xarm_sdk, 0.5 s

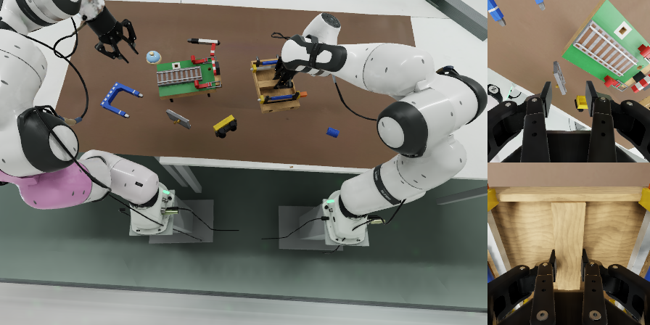R 457 -90 75, -4 37 -93, -97 -25 -6, 29. L 410 429 265, -12 -30 -95, 76 -64 10, 42. Camera -195 18 1042, 30 1 -95, 5 -100 1
right.set_servo_cartesian([457.5, -90.5, 74.9, -176.6, 21.3, -74.3])
right.set_gripper_position(285)
left.set_servo_cartesian([410.2, 429.1, 265.0, 173.7, 17.7, 47.7])
left.set_gripper_position(405)

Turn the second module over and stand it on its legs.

right.set_servo_cartesian([479.3, -68.2, 147.5, -155.2, 34.9, -55.1])
right.set_gripper_position(0)
left.set_servo_cartesian([455.9, 356.5, 270.1, 179.1, 40.3, 61.9])
left.set_gripper_position(557)
